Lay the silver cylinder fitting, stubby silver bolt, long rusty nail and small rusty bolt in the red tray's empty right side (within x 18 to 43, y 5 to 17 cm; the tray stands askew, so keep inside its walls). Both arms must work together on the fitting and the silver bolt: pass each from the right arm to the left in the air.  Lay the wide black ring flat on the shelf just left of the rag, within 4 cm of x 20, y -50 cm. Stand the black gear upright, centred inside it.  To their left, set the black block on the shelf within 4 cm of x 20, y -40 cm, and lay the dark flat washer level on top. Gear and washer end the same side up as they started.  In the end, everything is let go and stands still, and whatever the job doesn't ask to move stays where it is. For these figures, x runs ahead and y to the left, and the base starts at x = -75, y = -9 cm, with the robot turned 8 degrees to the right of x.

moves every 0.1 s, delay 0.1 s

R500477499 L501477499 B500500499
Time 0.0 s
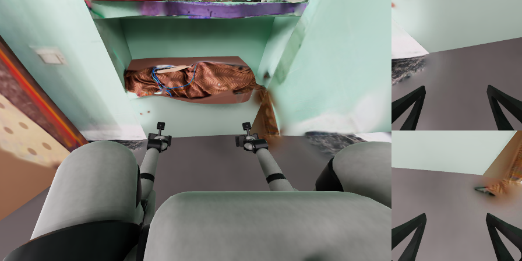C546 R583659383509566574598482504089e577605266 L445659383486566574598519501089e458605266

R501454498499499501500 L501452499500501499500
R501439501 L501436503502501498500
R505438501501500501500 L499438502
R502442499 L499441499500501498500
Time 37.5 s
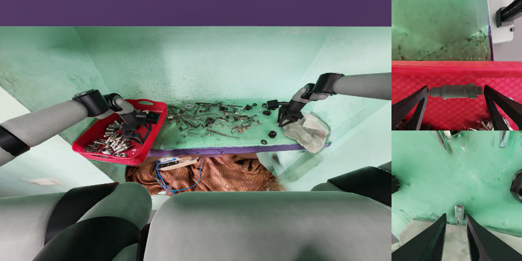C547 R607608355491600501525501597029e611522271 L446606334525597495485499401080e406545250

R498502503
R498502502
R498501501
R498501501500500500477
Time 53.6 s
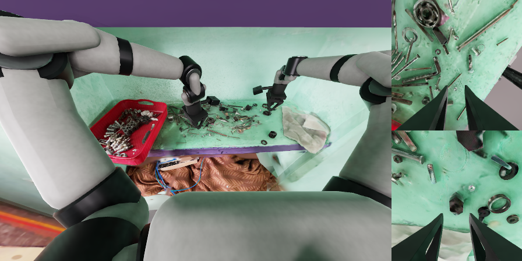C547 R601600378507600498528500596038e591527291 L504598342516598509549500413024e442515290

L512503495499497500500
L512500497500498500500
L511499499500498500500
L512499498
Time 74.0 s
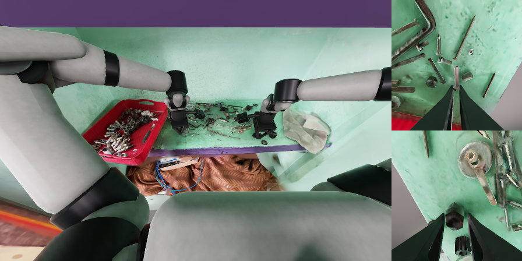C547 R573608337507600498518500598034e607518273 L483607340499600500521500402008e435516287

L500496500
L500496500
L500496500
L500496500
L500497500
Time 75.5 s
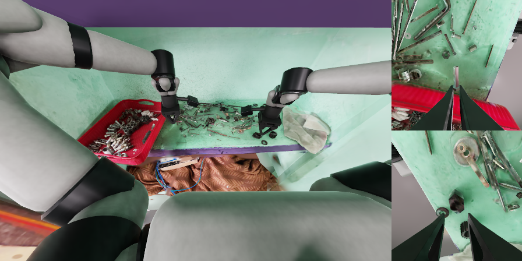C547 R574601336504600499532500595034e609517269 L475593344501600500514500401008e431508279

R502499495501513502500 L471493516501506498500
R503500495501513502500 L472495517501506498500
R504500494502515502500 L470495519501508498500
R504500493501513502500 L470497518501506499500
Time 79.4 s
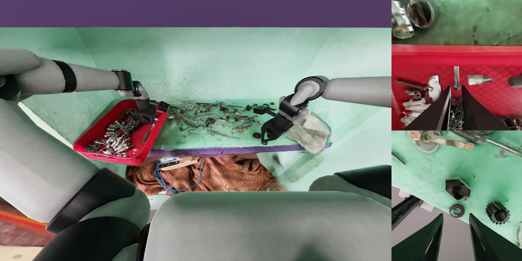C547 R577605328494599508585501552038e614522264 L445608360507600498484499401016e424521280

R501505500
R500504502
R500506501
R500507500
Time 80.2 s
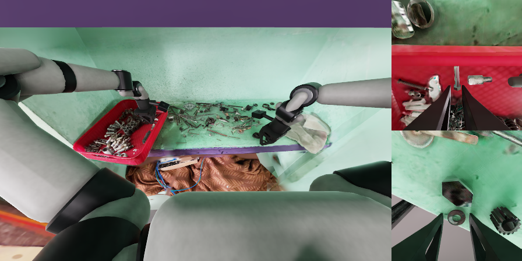C547 R577609328495600508585500553038e612519266 L445608360507600498484499401016e424521280

R500502500500500500483
R501502499499500500490
R501501499
R501502499
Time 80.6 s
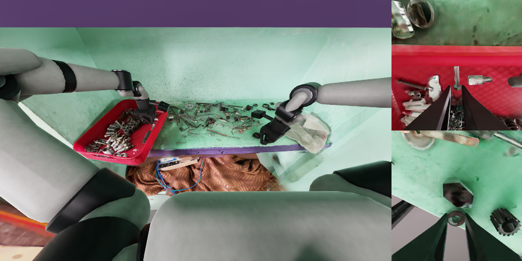C547 R577609328495600508585500553025e612519266 L445608360507600498484499401016e424521280

R501502498
R501502498500500500506
R501502498
R502501499
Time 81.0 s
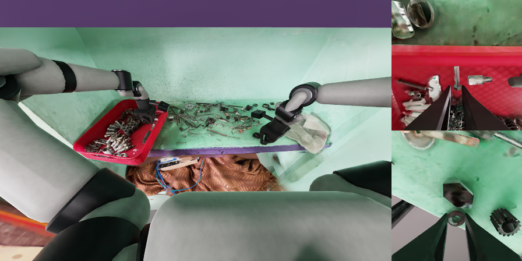C547 R577609328495600508585500553025e612518266 L445608360507600498484499401016e424521280

R501501499
R501502499
R501502499
R501501499
R501501499
R501501499
R501501499
R501501499
R501502499
R501501499
R501485499
R501469499
R497471507500495500500
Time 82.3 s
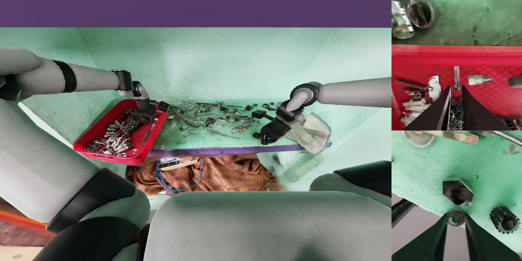C547 R577607327495600507585500553025e612518266 L445608360507600498484499401016e424521280

R491483514500489500500e489486508
R494495514499488499500e489490511
R494497510499489499500
R495497509500492500500
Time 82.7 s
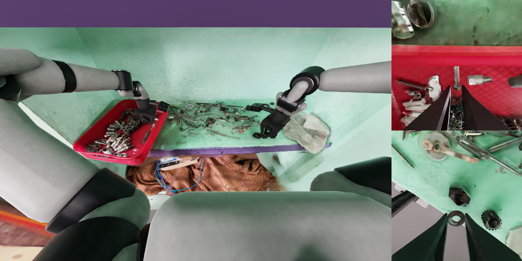C547 R575602332494600506577501564025e610514267 L445608360507600498484499401016e424521280

R496497506501495500500
R497496506501496500500
R495496507500495500500
R495495508500494500500
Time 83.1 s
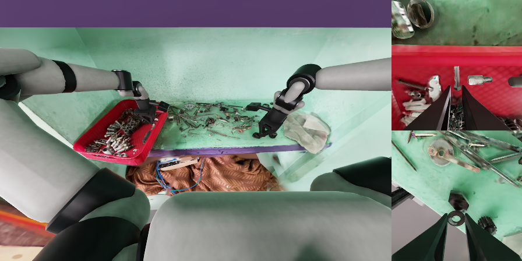C547 R573602334493600506571501570025e608513269 L445608360507600498484499401016e424521280

R496495508500494500500
R496496507500495500500
R497496506
R498497503
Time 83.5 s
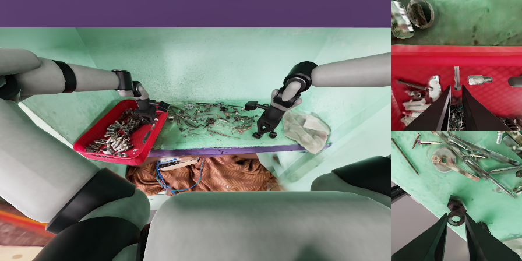C547 R572601336493600505566501575025e606511271 L445608360507600498484499401016e424521280

R499497501
R499496502
R499496502
R499496502
R499498501
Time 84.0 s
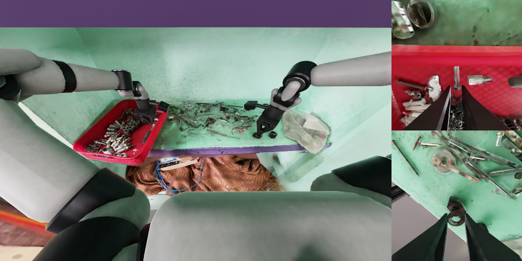C547 R572601336493600505566501575025e606511271 L445608360507600498484499401016e424521280

hold
hold
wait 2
R499502501
R499505502
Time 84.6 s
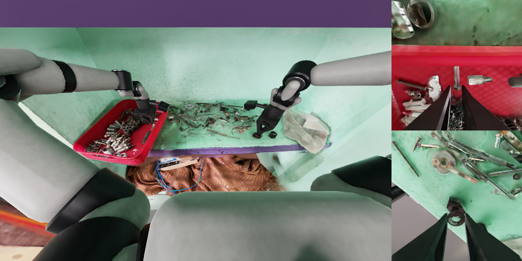C547 R572601337493600505566501575025e606511271 L445608360507600498484499401016e424521280

R498507501
R498507501
R498506501
R499506501
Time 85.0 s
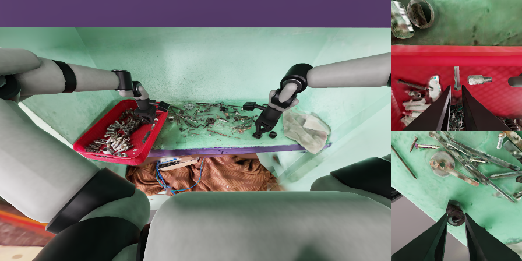C547 R572603337493600505566501575025e605512272 L445608360507600498484499401016e424521280

R499505500
R499504499
R499502500501500500514
R499501500501500500512
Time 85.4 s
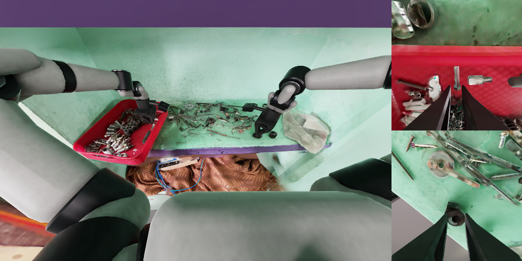C547 R572604338494600505566500575027e605513273 L445608360507600498484499401016e424521280

R498500499500500501508
hold
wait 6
R500486500 L500478500
R500472500 L500457500
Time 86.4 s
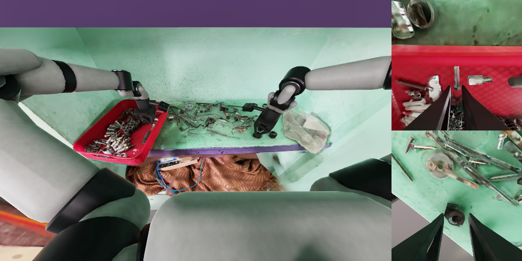C547 R571604338493600505566500575037e605513273 L445607360507600499484500401016e424520280

R509475515503501501500 L508453498
R517488529506503503500 L520468493498502499500
R523498534507504505500 L527482486496504498500
R515502518503502504500 L519490488496503499500
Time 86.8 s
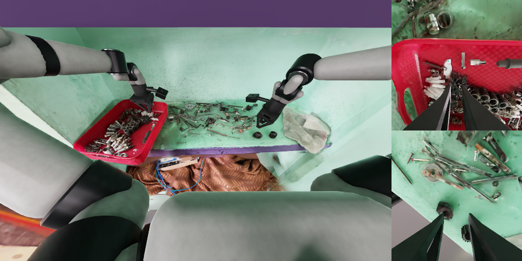C547 R574597345489599511567499574037e606511271 L447592362506600502485503401016e424514277

R514500519503502503506 L525494489497503498500
R516499527505502504506 L535499486496504498500
R524499534506504505500 L544502483496505498500
R515501519503502503500 L530502488497504499500
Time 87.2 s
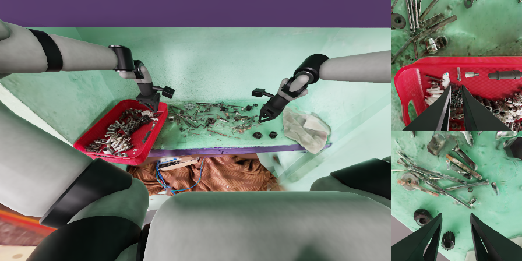C547 R580597355482597518569499572041e607514272 L456590360508600500482502402016e426512277

R514502519503502502500 L528502489497504498500
R515500526504502504500 L534503487497504498500
R523499533506503504500 L542503485497505498500
R516501519503502502500 L528506485496503499500
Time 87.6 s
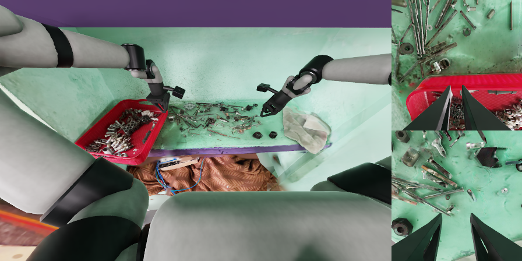C547 R586597365477594525572499569042e607518274 L467589358510600500478503403016e428510279

R515503518502502502506 L527508486496503499500
R516501525504502504506 L533509485497504498500
R522500532506503505500 L542509483496506498500
R513502518503502503500 L526508485496503499500
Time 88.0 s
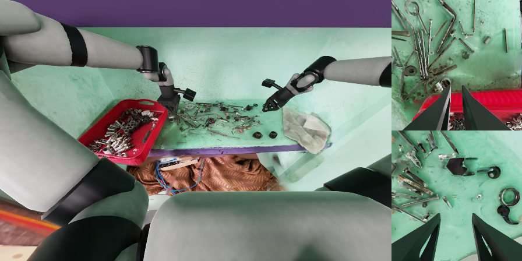C547 R593596375473591532574498567047e605521277 L478590355512599499474503403016e432509281

R512504517502502503500 L526508486496503499500
R514502525504502504500 L532509485497503499500e506508509
R522500532505503504500 L541510483497505499500e509510511
R512503518502501503500 L524510485496503499500
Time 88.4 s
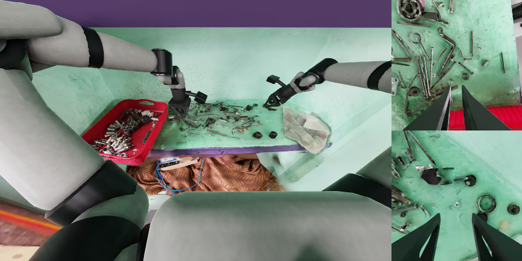C547 R599596385469586539576498565047e602527282 L490592353513599499470502405016e435510284

R511507517502501503505 L524510485495503499500
R513508525504502505505e480522521 L531507486497503498500
R520509531505503504500e470534527 L540508484497505498500
R508508517 L524508486496503500500
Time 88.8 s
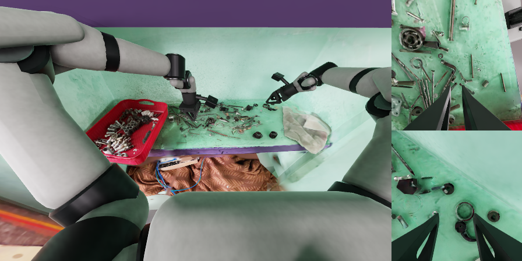C547 R607597394465581546579500561051e597534288 L501595350515599497467502406016e439512288

R493505506 L524508486496503500505e509508509
R493501501 L532507486497503499505e511510510
R497497502 L536509483496505498500
R498497501 L523509485496503499500
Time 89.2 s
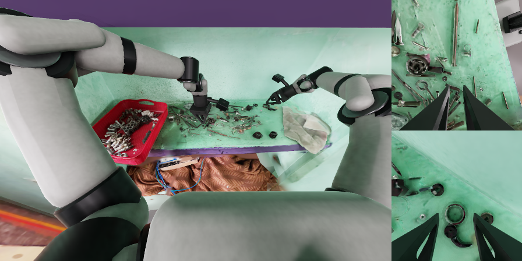C547 R608600396464581546579500561051e593540292 L511597347516599496463502407020e444515291

R499497501 L519506487497502500500
R499497501 L519504488497502500500
R499498500e499493501 L520505487497503499500
R500498500e499493501 L516506488497503499500
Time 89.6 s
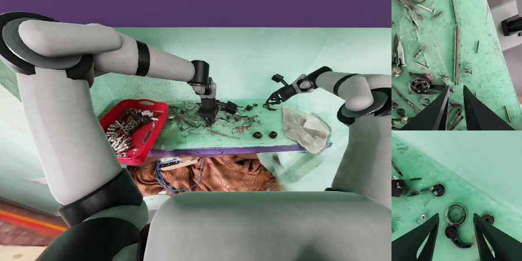C547 R607600397464581546579500562051e592540292 L519598346517598495461502408020e448516294

R501497501 L513504489497502500500
L511504489497502500500
L509505487496502500500
R501502498 L508506487495502501500
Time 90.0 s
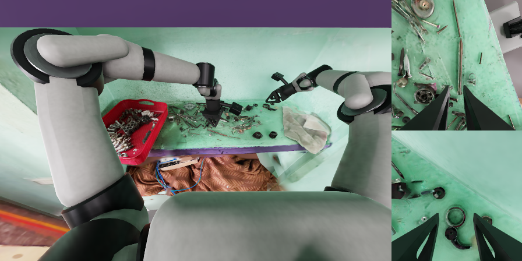C547 R607599397464581547578499562051e592539293 L523599345518598496460503408020e449521295

L508504488496502500500
L508506488495501500500e497525502
R501498501 L504505488496501501500
L503505490497502500500
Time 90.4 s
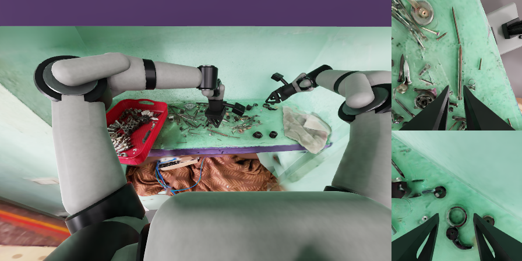C547 R606598397464581546578500562051e592538293 L526598344518598495459503409020e448528296

R501503499 L500507490496501501500
R501502498 L500505491497501501500
Re500495500 L500504490496501501500
L500504490496501501500
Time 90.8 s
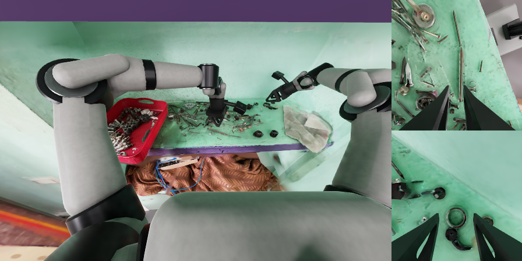C547 R607597397464581546579500562051e592537293 L527597344519598494459503409020e447529296

R498498502 L500503492
R495497503 L500503495
R497499501 L500502496
L501502497
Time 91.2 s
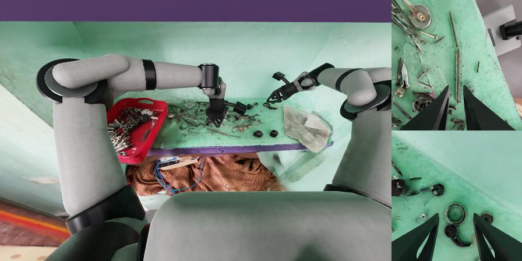C547 R608597397464581546579500561051e592536293 L526597343518598492459500409020e447529296

L500502498
R500502500
R500502500
hold
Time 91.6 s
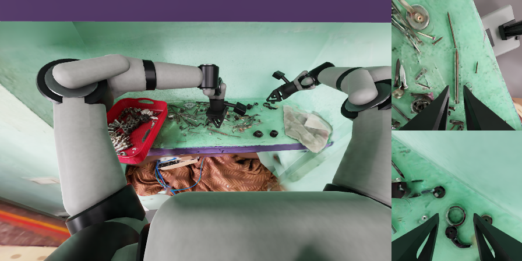C547 R607596397464581546579500562051e592536293 L526598342518598492459500409020e447529296

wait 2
R500508499 L501509499
R501514499 L501515499
R501517498 L501516499e498514501
R501517497 L502512500e500506501
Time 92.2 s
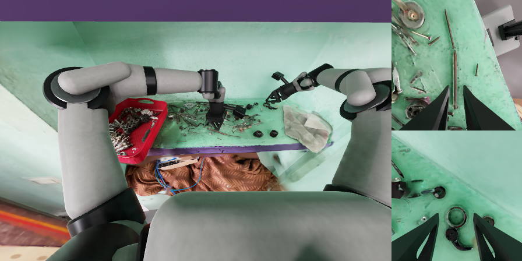C547 R606599397463581546578500562051e592537293 L526601341518598491459499409020e447533296

R502513499 L502510502
R504510500 L501511502e499508501
R503510499 L501510501e499502501
R503510499 L501509502e500503501
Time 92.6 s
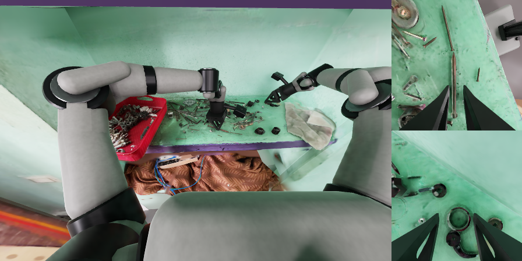C547 R603599406461581545576500565051e593537301 L526601347518598491462498407020e448533300

R503509500 L500508503e499503501
R503508500 L500508503e499501501
R502505499 L500505503
R501504499 L500503502e499497501
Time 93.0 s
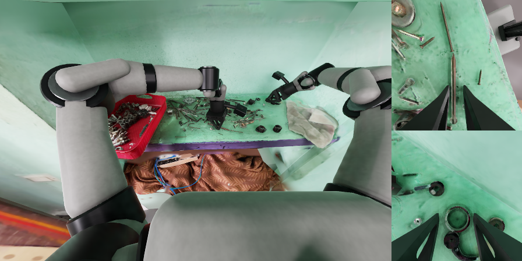C546 R603598409462580546577500564051e592536304 L525600351518598491461498408020e447532304

R502502499500501500478 L500502502502501499485e499496501
R502501499500501500478 L500503502502501499485
R503501499500501500488 L500502502501500500494
R503501500500501499493 L499502502
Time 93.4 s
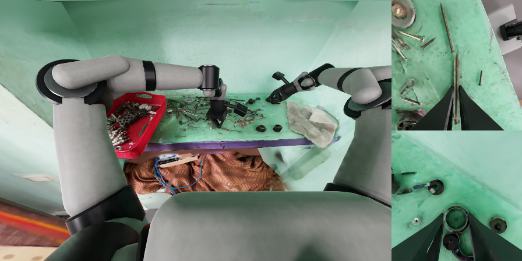C546 R604598408462580546577500564036e592536304 L525599351519598492460500408008e447530304

R503501500500501499493 L499502502
R501501500500500500493 L500502502
L499502502
L499502501
